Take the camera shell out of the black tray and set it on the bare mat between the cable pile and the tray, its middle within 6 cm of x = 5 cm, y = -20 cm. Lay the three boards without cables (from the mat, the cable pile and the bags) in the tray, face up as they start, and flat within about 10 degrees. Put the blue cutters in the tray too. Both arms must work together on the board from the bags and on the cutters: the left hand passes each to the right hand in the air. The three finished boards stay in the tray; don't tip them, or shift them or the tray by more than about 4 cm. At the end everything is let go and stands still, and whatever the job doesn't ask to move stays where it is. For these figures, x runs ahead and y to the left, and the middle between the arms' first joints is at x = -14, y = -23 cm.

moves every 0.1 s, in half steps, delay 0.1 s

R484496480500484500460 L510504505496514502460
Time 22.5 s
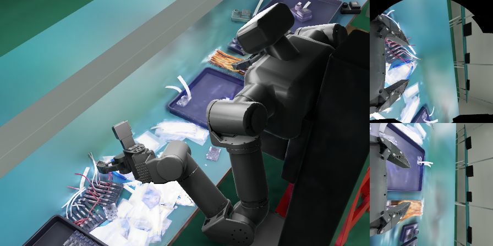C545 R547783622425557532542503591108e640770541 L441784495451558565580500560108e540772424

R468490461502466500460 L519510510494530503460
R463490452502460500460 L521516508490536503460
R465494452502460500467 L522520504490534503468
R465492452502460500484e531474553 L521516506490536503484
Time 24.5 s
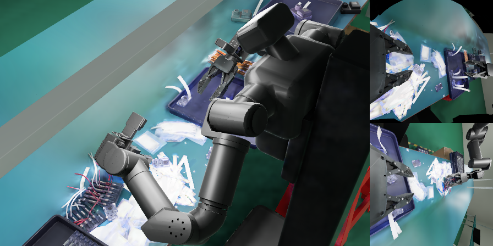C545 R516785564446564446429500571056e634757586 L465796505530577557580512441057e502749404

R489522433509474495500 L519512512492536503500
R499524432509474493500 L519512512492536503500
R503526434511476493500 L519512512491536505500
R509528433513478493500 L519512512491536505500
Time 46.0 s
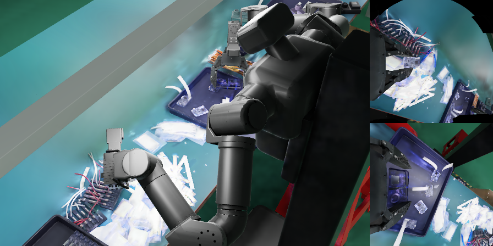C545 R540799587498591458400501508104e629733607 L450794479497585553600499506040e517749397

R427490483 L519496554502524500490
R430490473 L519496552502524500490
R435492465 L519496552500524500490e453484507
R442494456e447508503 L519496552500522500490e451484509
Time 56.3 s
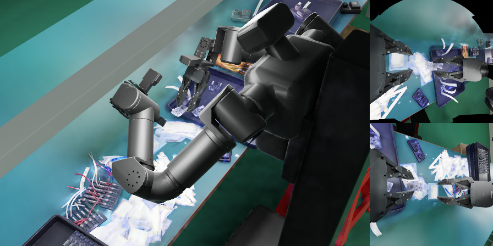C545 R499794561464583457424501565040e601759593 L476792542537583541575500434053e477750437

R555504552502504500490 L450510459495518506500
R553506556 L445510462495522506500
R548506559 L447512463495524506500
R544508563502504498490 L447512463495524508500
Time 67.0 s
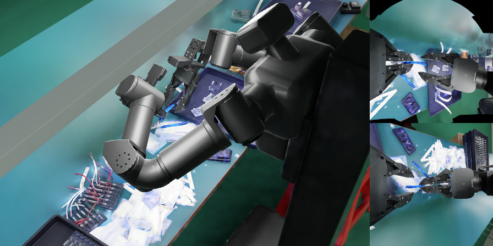C545 R486791558458583462429497571053e588760588 L480793550532583545582499443010e469741442

R496500498500502500460
R498502498500500500460
R500502500500500500474
R500500500500500500486
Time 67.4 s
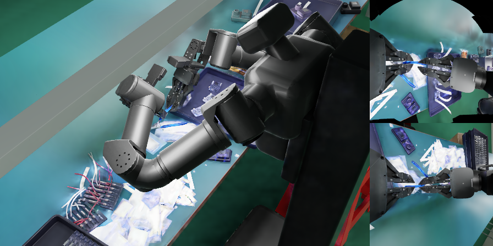C545 R486791557458583463430496571012e587761588 L480792550532583545582499443010e469741442

R500500500500500500491
R500500500500500500491
R500500500500500500491 L498500500502500500527
L498500500502500500527
R511500511 L495472493500500498523
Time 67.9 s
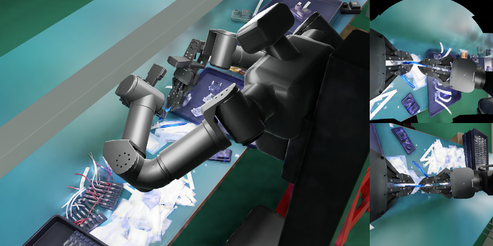C545 R486791557458583463430496571010e588761588 L480792550532583546582500443020e469740441

R520500522 L493444487500500498509
R516500520 L487450493
R526496525500494500491 L485456486
R539492532498486498491 L484452476
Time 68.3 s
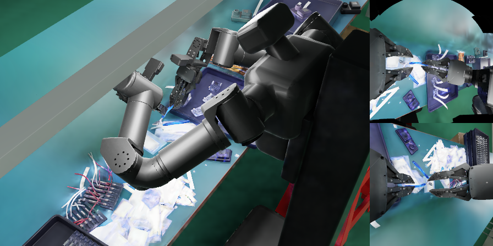C545 R489791560459583462429497570010e592760590 L478784548532583546582499443035e468737440

R549490549498486498491 L471444471
R551490549496486498491 L471450467
R551494553496488498491 L471456465
R548496559496490500491 L473458467
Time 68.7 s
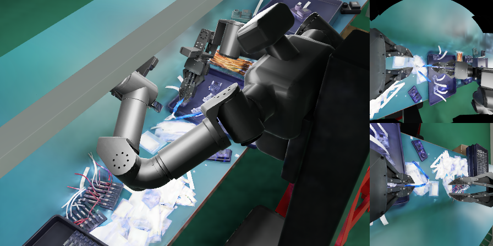C545 R498789568465582456421499562010e601757594 L474775542533583546582499443035e467732435

R546498561496494502491 L473458467
R546502561496496502491 L473458465
R546504561496498504491e559476516 L482474480
R544504563496498504491e557472516 L492490495
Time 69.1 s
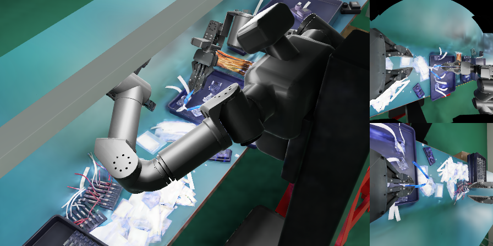C545 R507789579466580451418500557010e612754597 L469767535532583546583499444035e467727429

R546504565498498502491
R544504561496498502491
R546504559496498502491
R549504557496498502491
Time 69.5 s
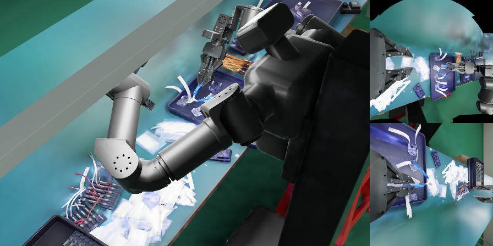C545 R516789590465578447416500555010e621750599 L468766535532583546583500444036e467726428

R553504554496496502491e543468510
R558504548496496502491e543464510
R564506545498494502491
R567508535496492502491
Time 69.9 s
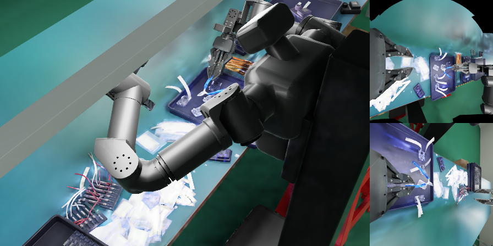C545 R527789600466575444414500552010e629744601 L469766535532583546582500443036e467726428

R570510525496492500491
R571508517498492500491e546458503
R572508507500492500491e550450503
R576510502500492498491
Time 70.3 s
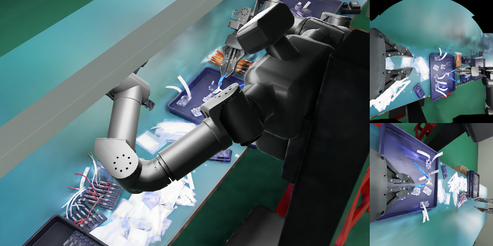C545 R540790604468574440411499546010e637739600 L469766535532583546582500443036e467726428

R575516495498490498491
R573522493498490500491
R565536492498490500491
R559546494500492498491e517484496
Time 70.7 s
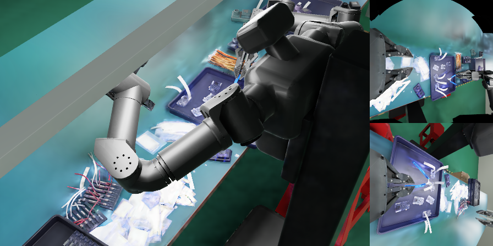C545 R554793603473573438408499539010e645733599 L469766535532583546582500443036e467726428

R541554494500494498491e506496499
R529550495
R515544495498496500491
R506522499
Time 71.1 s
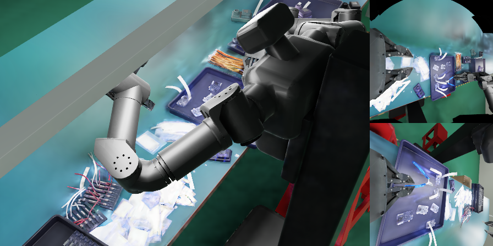C545 R561803602476573436407500536010e646732598 L469766535532583546582500443036e467726428

R502518498e494504503
R502518500e494500503
R504522498
R500518500
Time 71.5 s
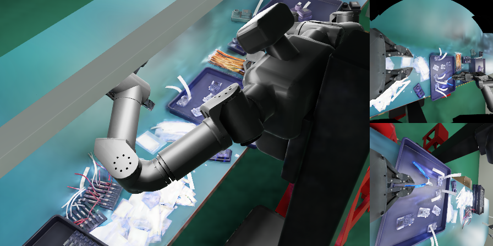C545 R562807602476573436406500535010e645735598 L469766535532583546582500443036e467726428

R500514498
R500512500
R500512500500498500491
R500512498
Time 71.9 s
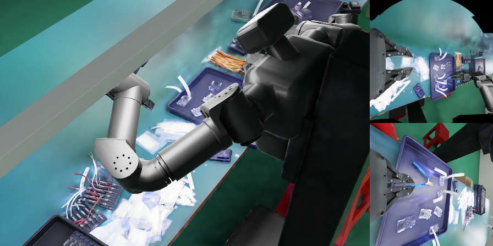C545 R563810602476573436406500535010e644736597 L469766535532583546582500443036e467726428

R500508498e495496506
R500504500e497492506
hold
hold
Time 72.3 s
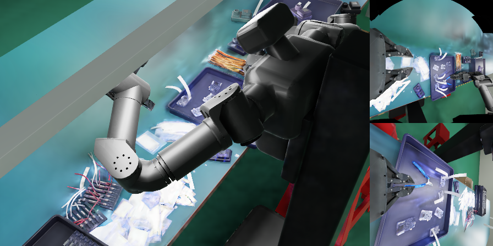C545 R563812601477573436406500534010e644737598 L469766535532583546582500443036e467726428

hold
hold
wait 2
R500500500500500500536
R500500500500500500536
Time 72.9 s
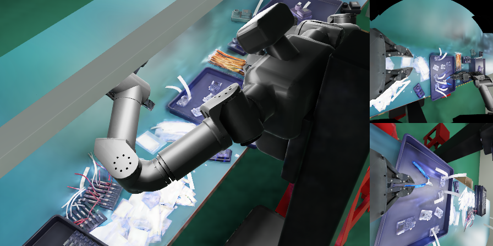C545 R563812602477573436406500534012e644736598 L469766535532583546582500443036e467726428

R502462502500500500530
R504424504500500500513
R501406512
R501408512
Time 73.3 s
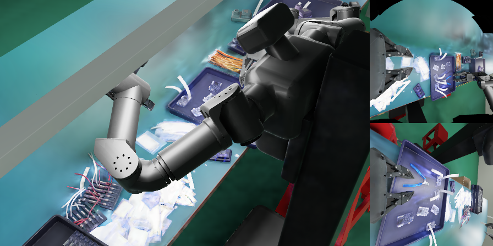C545 R562802602476572435406500535044e646728600 L469766535532583546582500443036e467726428

R496408516
R496410520
R499450512
R502490502
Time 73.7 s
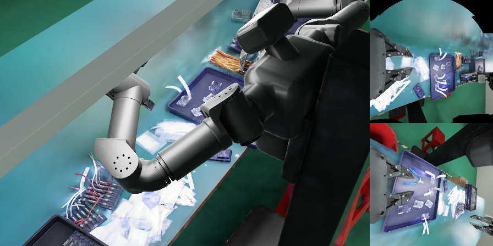C545 R561784606476573436406499534044e647714604 L469766535532583546582500443036e467726428

R504506496
hold
hold
hold
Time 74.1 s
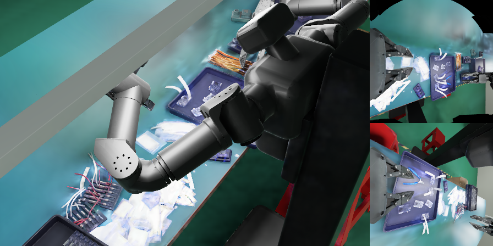C545 R561783606476573436406500534044e647712605 L469766535532583546582500443036e467726428

hold
hold
hold
hold
